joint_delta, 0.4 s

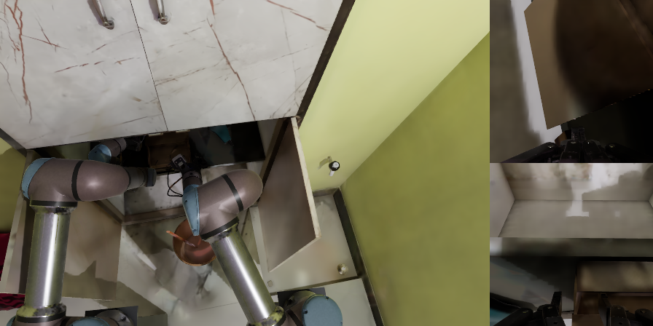R joints 114 -19 96 -218 -104 12, 663 56 798, 80 8 -60, -10 100 0, 44. L joints 82 -16 84 -211 -103 -80, 828 278 807, 75 -31 -59, -54 23 -81, 0. Camera 52 -32 2183, 38 -10 -92, -9 -99 7

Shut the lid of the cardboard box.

R497509490501502498499 L501507494502499501501
